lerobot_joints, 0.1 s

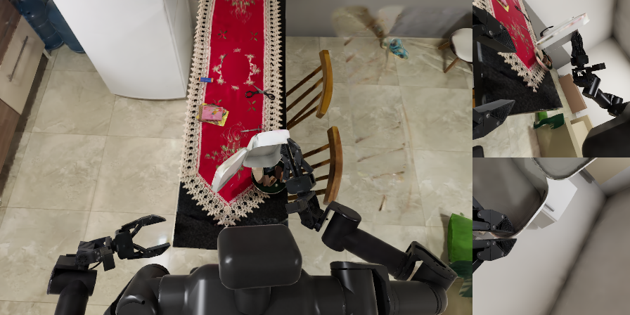R joints -5 -64 44 -133 0 3 -47, 445 -133 222, 89 31 33, 7 -82 57, 9. L joints 55 40 30 -110 24 -52 -67, 187 248 76, 30 -92 -26, -86 -15 -48, 80. Camera 33 41 1104, 38 -1 -93, 1 -100 2
{"right_j1.pos": -5.2, "right_j2.pos": -63.7, "right_j3.pos": 43.9, "right_j4.pos": -133.1, "right_j5.pos": 0.4, "right_j6.pos": 2.7, "right_j7.pos": -46.6, "right_grip.pos": 9, "left_j1.pos": 55.4, "left_j2.pos": 39.7, "left_j3.pos": 30.0, "left_j4.pos": -109.7, "left_j5.pos": 24.2, "left_j6.pos": -51.5, "left_j7.pos": -67.3, "left_grip.pos": 77}

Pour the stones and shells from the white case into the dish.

{"right_j1.pos": -8.1, "right_j2.pos": -69.1, "right_j3.pos": 40.7, "right_j4.pos": -135.4, "right_j5.pos": -8.7, "right_j6.pos": 1.2, "right_j7.pos": -36.9, "right_grip.pos": 0, "left_j1.pos": 55.4, "left_j2.pos": 39.7, "left_j3.pos": 30.0, "left_j4.pos": -109.7, "left_j5.pos": 24.2, "left_j6.pos": -51.5, "left_j7.pos": -67.3, "left_grip.pos": 78}
